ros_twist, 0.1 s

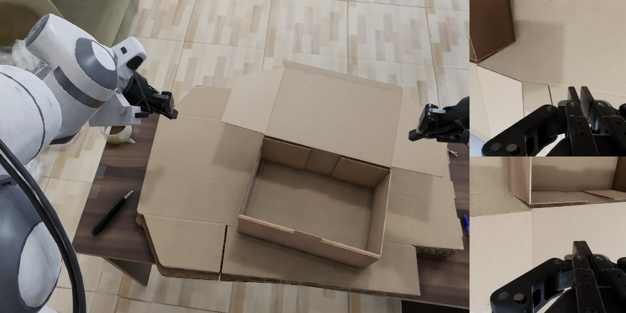R 506 -270 305, 14 47 -87, 8 87 48, 2. L 539 271 225, 15 -51 -85, 16 86 -49, 9. Camera 59 49 966, 46 6 -89, 14 -99 0

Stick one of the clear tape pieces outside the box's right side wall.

right_twist: {linear: {x: -0.031, y: 0.124, z: 0.031}, angular: {x: 0.28, y: -0.01, z: 0.07}}
right_gripper: {position: 0.012}
left_twist: {linear: {x: -0.061, y: 0.116, z: -0.011}, angular: {x: -0.32, y: 0.10, z: -0.02}}
left_gripper: {position: 0.014}
